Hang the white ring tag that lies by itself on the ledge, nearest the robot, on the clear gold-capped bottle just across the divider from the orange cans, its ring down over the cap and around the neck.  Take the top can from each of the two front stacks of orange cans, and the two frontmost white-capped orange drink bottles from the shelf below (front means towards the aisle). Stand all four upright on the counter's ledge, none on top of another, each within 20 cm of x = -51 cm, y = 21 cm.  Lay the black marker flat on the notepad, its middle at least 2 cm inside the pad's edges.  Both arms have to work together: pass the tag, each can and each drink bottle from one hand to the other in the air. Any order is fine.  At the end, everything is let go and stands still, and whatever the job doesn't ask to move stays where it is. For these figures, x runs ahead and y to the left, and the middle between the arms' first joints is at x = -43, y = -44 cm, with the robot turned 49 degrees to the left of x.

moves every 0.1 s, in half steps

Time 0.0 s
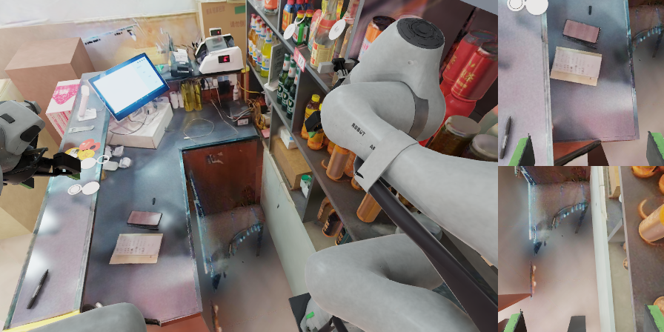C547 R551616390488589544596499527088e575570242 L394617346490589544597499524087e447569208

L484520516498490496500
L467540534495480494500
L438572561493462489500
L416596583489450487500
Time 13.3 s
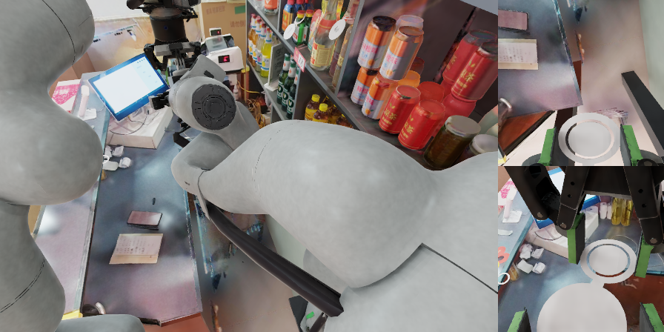C547 R451600407459544580589502545083e540552269 L452599420500600500600500510050e431554305

R490498503502496496500
R494498499504496496500
R498498498503496494463
R498500498503496494463
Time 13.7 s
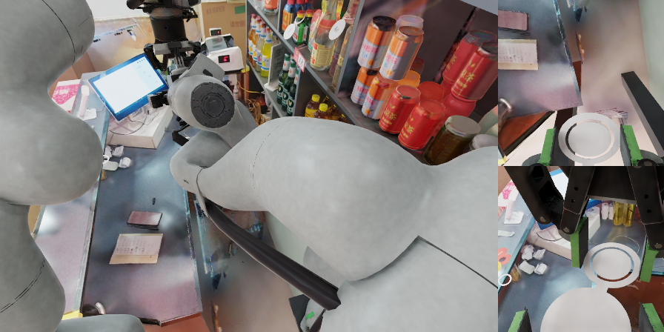C547 R451599408458544580589503545074e540552270 L452599420500600500600500510050e431554305

R498500498503496494464
R498500498503496494479
R498500498503496494483
R498500498503496494483
R498500498503498494483
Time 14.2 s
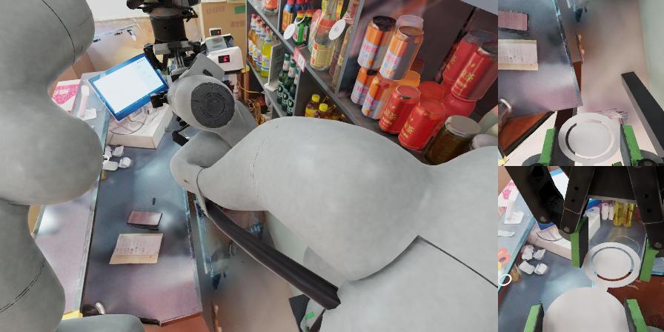C547 R450599408458544580589503545062e540552270 L452599420500600500600500510050e431554305

R498500498501498494490
R500500498501498494490
R500500498501498494490
R500500498501498494490
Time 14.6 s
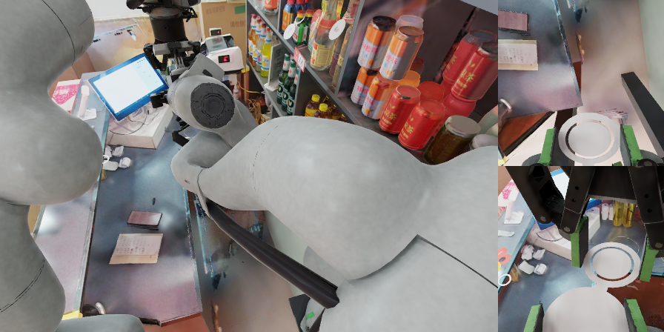C547 R450599408458544580589502545062e539552270 L452599420500600500600500510050e431554305

L502502500500500500519
L502502498500500500519
L502502498500500500519
L502502498500500500510
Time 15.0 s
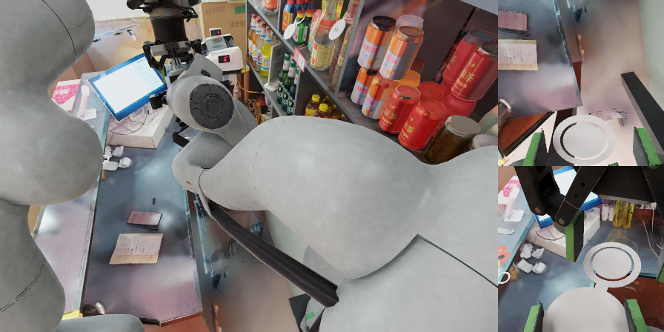C547 R450599407458544580588500547062e539552270 L452599420500600500600500510069e431554305

L500502498
R504500502 L498502498
R504500500
hold
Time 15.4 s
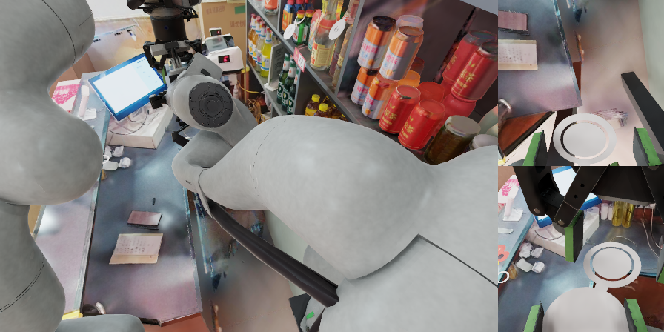C547 R450599408459544580589500546062e540552270 L452599420500600500600500510069e431554305

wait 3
R510504485 L492472505
R517508470 L487442511
R535502468500508502490 L456456480
R553498470502518500490 L427482451498502500500
R586474491502538502490 L403532416
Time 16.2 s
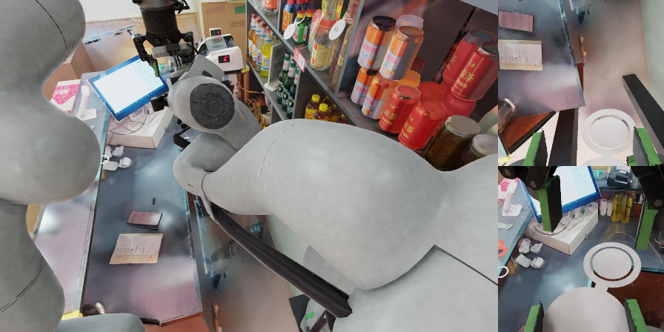C547 R452600406461546580589499545062e541553267 L446595419499600501599501511069e430553303

R607452509504554504490 L393568382498506500500
R631428525506572503490 L395590358498506498493
R645414537508582503490 L397600342500506498493
R645408543508588501490 L401602335500504496492
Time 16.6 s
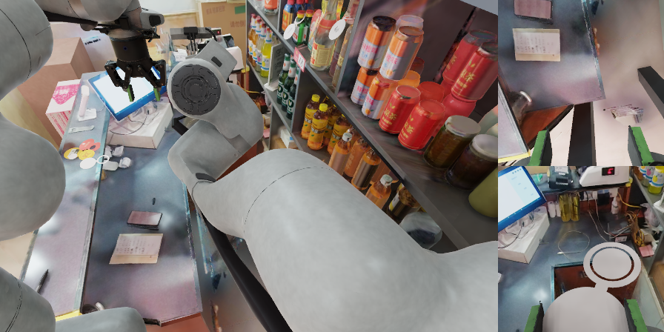C547 R470591410488547587599499515062e534562255 L428608405498600499600502509062e429546286

R643408546510590501490 L405602337502504496500
R638412548508588503490 L407602343503504494500
R634416551508588503490 L412600350503504494500
R632418553508586501490 L413598354505506493495
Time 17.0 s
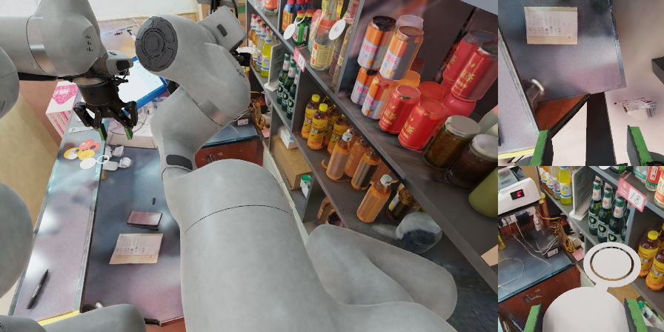C547 R492578416526546585596499471062e517573254 L411624384497600498600503508060e432543268

R630416555508586499490 L415598360505506493495
R631416557508586499490 L416596364505506493493
R629416557508586497490 L416594366505504493500
R625416558506586497490 L412592368506504495495
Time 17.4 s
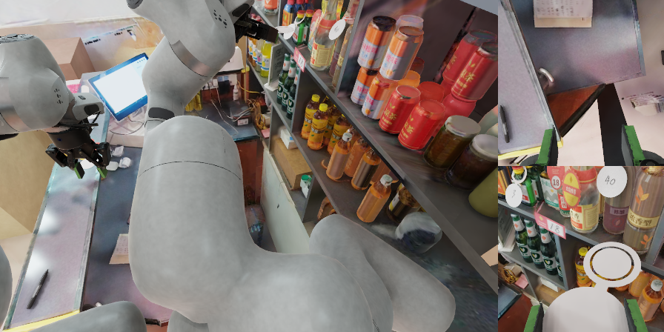C547 R513565423560546566575499433062e502576270 L395640365499600498600501507053e434544257

R623416560506584497490 L410592371506506497500
R613426565506574497490 L406590371504506500500
R608434569504566500490 L404590371504506502500
R596456575504546502490 L402590373504506502500
